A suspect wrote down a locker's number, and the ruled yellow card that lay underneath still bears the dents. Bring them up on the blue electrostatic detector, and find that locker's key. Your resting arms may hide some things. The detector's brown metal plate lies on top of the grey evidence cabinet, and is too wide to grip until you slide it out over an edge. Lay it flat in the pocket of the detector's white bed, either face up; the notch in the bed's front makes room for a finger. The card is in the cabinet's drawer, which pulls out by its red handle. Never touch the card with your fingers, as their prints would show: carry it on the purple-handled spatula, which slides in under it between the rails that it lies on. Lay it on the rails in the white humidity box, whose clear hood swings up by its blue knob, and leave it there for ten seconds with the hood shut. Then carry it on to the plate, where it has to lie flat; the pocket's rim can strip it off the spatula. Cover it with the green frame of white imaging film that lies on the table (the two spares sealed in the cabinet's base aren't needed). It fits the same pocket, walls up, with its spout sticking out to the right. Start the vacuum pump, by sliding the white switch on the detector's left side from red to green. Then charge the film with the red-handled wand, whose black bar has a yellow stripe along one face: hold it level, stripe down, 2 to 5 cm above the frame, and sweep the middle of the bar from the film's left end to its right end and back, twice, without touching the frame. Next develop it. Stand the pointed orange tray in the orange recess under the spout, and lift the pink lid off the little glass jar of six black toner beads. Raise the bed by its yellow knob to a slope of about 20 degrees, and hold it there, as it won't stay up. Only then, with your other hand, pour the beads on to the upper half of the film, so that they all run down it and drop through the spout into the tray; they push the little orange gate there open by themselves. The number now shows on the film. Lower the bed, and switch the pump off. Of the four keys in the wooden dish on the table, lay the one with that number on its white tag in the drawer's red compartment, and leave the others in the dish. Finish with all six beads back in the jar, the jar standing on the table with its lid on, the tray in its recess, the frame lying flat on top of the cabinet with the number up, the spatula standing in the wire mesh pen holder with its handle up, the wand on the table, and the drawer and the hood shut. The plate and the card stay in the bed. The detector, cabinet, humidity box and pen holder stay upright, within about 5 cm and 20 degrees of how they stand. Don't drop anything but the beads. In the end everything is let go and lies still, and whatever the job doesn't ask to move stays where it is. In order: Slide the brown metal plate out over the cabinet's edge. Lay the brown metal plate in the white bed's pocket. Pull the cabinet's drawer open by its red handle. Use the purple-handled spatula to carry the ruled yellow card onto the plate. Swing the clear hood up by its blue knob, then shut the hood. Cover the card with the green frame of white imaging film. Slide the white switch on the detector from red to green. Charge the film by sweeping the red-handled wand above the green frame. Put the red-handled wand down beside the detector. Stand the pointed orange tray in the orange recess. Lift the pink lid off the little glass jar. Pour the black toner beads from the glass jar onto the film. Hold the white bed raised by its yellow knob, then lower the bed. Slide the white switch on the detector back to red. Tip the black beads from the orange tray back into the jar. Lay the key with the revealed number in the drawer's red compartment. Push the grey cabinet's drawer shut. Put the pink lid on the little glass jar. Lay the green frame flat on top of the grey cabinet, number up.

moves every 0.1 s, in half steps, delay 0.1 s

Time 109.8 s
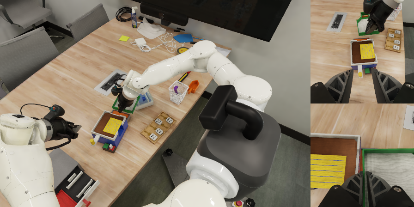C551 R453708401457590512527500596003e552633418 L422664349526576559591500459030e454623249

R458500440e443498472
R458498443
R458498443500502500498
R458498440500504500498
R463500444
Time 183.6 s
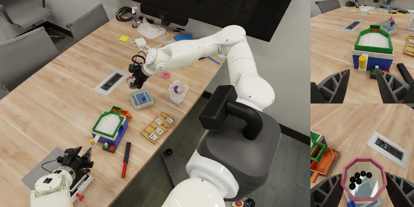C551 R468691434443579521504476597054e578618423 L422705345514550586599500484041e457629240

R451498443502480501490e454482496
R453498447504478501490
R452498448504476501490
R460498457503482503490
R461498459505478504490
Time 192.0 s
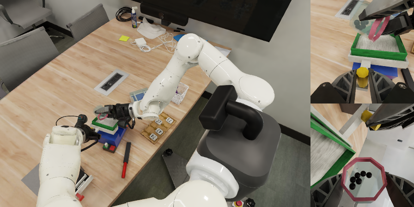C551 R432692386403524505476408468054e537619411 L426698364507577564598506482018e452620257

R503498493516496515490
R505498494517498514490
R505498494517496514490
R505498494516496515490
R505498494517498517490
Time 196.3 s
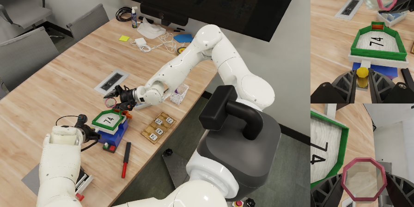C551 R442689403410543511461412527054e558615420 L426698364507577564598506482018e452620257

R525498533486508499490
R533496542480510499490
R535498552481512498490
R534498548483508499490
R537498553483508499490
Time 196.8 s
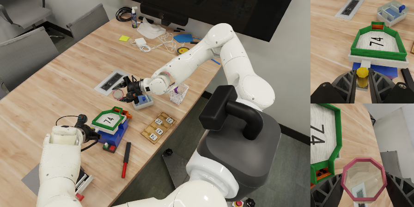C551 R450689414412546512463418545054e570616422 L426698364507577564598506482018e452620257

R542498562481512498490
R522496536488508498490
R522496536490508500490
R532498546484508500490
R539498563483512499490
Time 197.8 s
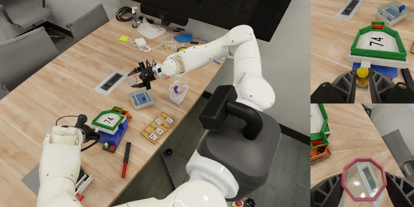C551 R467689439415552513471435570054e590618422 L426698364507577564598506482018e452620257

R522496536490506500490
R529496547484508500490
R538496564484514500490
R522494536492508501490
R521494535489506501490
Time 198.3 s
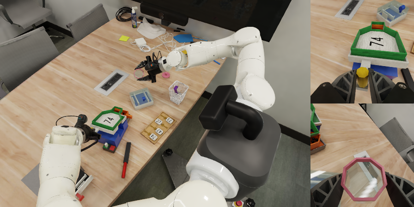C551 R475690451417554515477443579054e596619421 L426698364507577564598506482018e452620257

R529496547484508500490
R540494565484514500490
R522494536492508501490
R520498536489508501490
R528506545484510500490
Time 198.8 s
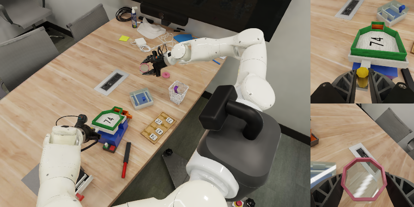C551 R483690462419556515484453587054e599620420 L426698364507577564598506482018e452620257

R533510555484514500490
R531520548483514499490
R531530548480514499490
R525530539484512500490e489514504
R522540533486512499490e483516505
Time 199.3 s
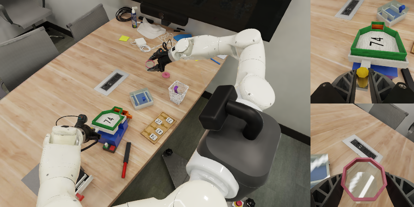C551 R491695475421559516495467594054e597621421 L426698364507577564598506482018e452620257

R520552532482516501490
R519550528483514499490
R516556521483512499490
R512562520484514500490
R515570520483514499490
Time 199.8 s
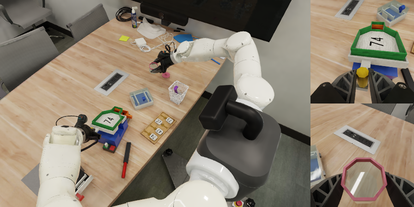C551 R496708483423562518508482598054e590625422 L426698364507577564598506482018e452620257

R507542511490506500490
R507542511490508500490
R506552515486512501490
R510562513486512499490
R508544509490508500490
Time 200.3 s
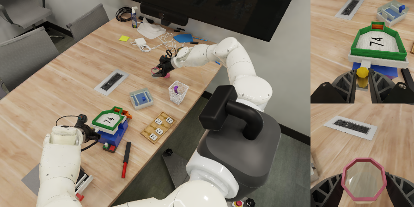C551 R499722488426564519519493598054e582632423 L426698364507577564598506482018e452620257

R502534504493504499490
R500532503
R497530500497502500490
R499526502
R497518500496500502490
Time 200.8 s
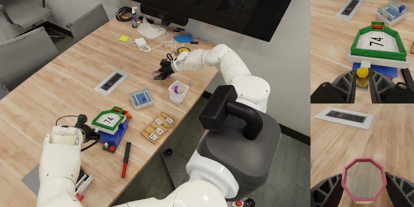C551 R501731489427566519523498597054e576639422 L426698364507577564598506482018e452620257

R497512497
R496510499
R495510496
R495510496
R495508496
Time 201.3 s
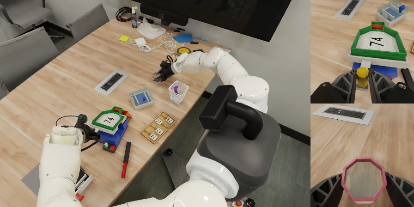C551 R501734490427566518523499597054e573643421 L426698364507577564598506482018e452620257

R493508497
R493506497
R494502498
R495502496
R497502495500500500523
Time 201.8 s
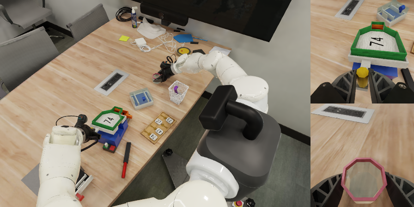C551 R501736490427566518524499597054e572646420 L426698364507577564598506482018e452620257

R497502495500500500523
R497500495499498502519
R497498497
hold
hold
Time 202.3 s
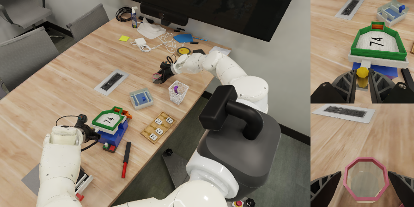C551 R501736489427566518523499597075e572646420 L426698364507577564598506482018e452620256

hold
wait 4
L497514495508498496490
L495526491515498494490
L494536485518498494490
L496534486519500492490
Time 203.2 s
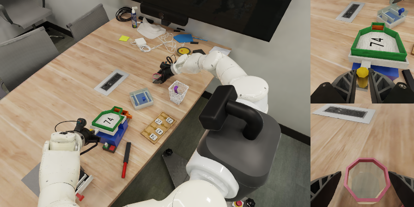C551 R501736489427566518523499597075e572646420 L425701363508572569598505483018e453623254

L496536486519500492490
L497536487516500493490
L498534490515498491490
L499530492513498493490
L499524494511500496490
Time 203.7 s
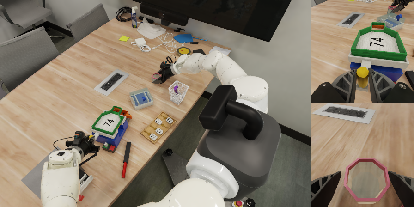C551 R501736489427566518523499597075e572646420 L424709361512559580599502483018e453630252

L500512497505500497490
L500512497504500495490
L500514497505500497490
L500516497508500496490
L500516497508500496490
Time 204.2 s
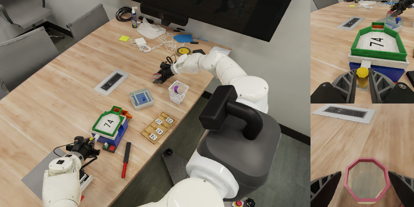C551 R501736489427566518523499597075e572646420 L424712360514553584599501483018e454634252

L500516497505498497490
L500510497
L501506498
L501502498500500497521
L501502498500500497521
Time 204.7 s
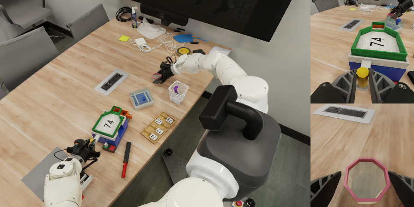C551 R501736489427566518523499597075e572646420 L424714360514549586599501484019e454636252

L501504498500500500517
L499506494
L501506496
L500504497
hold
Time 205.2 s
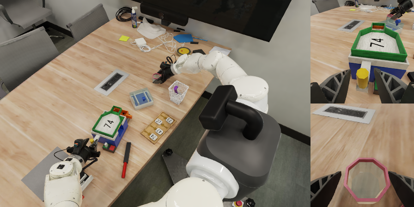C551 R501736489427566518523499597075e573645420 L424714360514549586599500484038e454636252

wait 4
R503470500 L500486474
R506440502 L499474448499502504500
R505442507 L495474452
R502444501 L520488469497506513494
R506438499 L541500474496510525494
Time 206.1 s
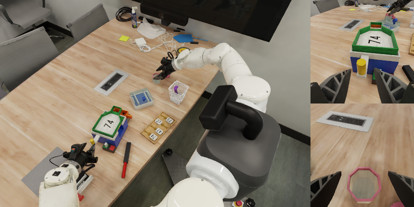C551 R502726489426565518523500597075e579637422 L424711352513551585598504482037e456633245

R505444507 L541500481498508519500
R496450486500502497491 L537500486499510517494
R492450465499504494491 L537502486497512523494
R485444465498502499495 L535504485498510522500
R481458454498500499488 L529502490498510519494e513502474
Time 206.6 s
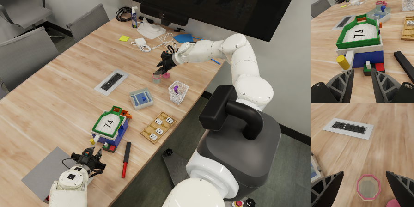C551 R502713486429567519525500597067e589627422 L433712347510556582594523473027e458630237

R480466445501502496488 L525502492496510520495e512504479
R476468437498502496493 L523500498497510523500
R473476435498500499492 L518502499496510520494
R474490433500500497493 L513502500496510520494
R477498430 L510504500495510522500
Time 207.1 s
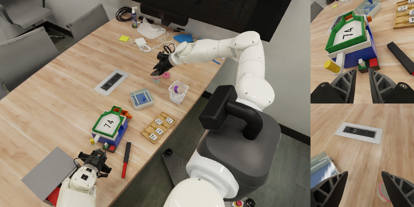C551 R496706471431570519527500596051e598623421 L438714345505561579584540464018e460630234

R482498455 L509500502497508513500
R485500455498500499493 L507500503498508512494
R484500443498502496493 L506502502496510517494
R475500429 L509504502495512519500
R482500455 L506500505497508513500
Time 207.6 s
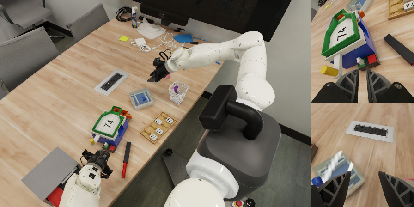C551 R492705457433571519527500596043e600623420 L439715345502565576574551455011e460629234

R485502452500502497494 L506502505497508513500
R482502442501502496494 L507502503496510517500
R475502423498498496500 L509504502495512519500
R485502452 L507500503497508513500
R485502452500500497494 L505500507497508513495
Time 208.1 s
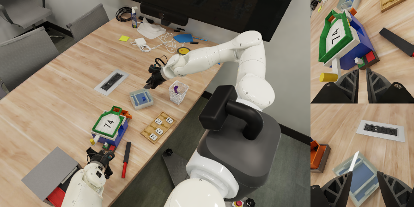C551 R487705443434573519528500596037e598623420 L440716345499568574561559447011e460629235

R481504444501502496494 L502502507493512518495
R475504426 L504504508492514519500
R485502452e486508504 L503502505496508512500
R486502453500500497494 L499502507497508510496
R482504442498502496494 L493504512495512516500
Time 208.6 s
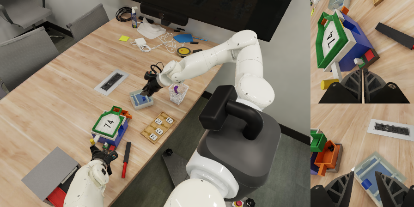C551 R482705430436574520529500596030e593623422 L441717347496571570548563439001e459628237

R476502424 L487504516492514519500
R485502452 L491502511496508512500
R486510453500500497500 L484502513496508512500e494506513
R483518445499504494500 L478504518493514518500e491506521
R478520428 L474502525494514521500
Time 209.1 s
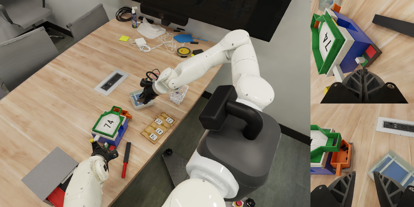C551 R478706416438575520531500595026e585623423 L438719350493574567532565432000e457628242

R479532437499500494500 L477508525493512518500
R482546442498502493500 L479512526493510515500
R484550446498502493500 L479514526494510513500
R491532467 L486510517497506507500
R499514489 L491528524
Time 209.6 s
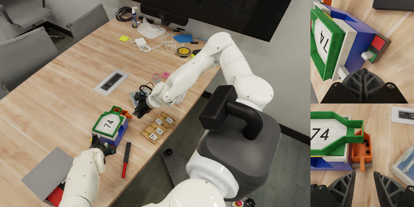C551 R473715401441578520532501595026e571626423 L432721356489576564516565426000e454629251

R500502503 L490548538499502502500
L495538532
L494528523
L494528526
L509518515
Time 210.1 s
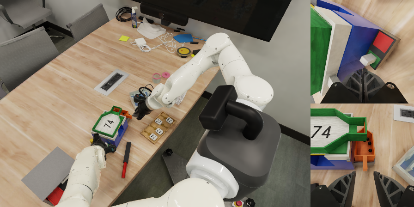C551 R473715400441579520532501595026e569627423 L430730363488577563514564425000e452633259

L520504498
L526498493e502508481
L528500491e502508481
L529500493
L532500492
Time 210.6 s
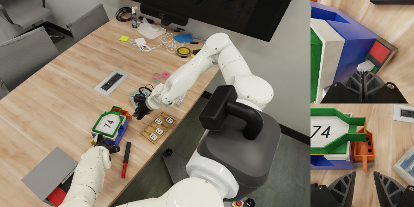C551 R473715400441579520533500595026e569627423 L434731363488576563514564425000e452635259

L533500491
L533500491
L522500495
L511500499
L503484490
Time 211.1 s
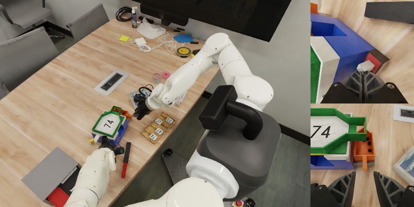C551 R473715400441579520532500595026e569627423 L439731361488576563514565425000e453635256

L498468480
L494474485
L494476485
L499476482
L498476483
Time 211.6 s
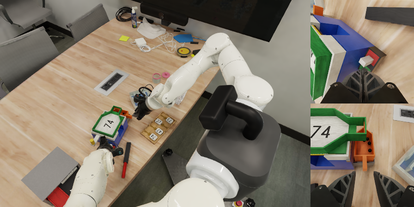C551 R473715400442579520532500595026e569627423 L439726357489577563514564425000e454632251

L500480487
L500484490
L499486492
L499488492
L498490493
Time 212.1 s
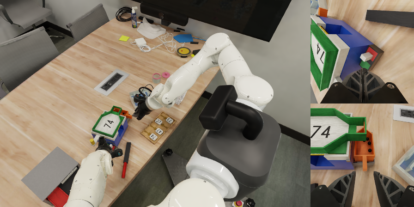C551 R473715400442579520532500595026e569627423 L440722354489576563514564425000e455630247

L499490494
L499490494
L499492494
L498496496e505506491
hold
